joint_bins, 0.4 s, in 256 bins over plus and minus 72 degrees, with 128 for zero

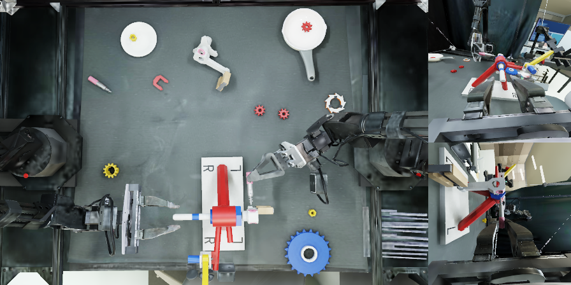R joints -16 8 60 -51 -76 -72, -60 -80 154, -56 83 -2, 1 3 100, 12. L joints -45 11 58 -49 -78 1, -150 92 145, 2 -100 1, -97 -2 24, 36. Camera -21 -3 832, 6 1 -100, 0 -100 -1

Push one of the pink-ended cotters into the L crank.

128 128 128 128 128 128 0 128 128 128 127 128 128 150
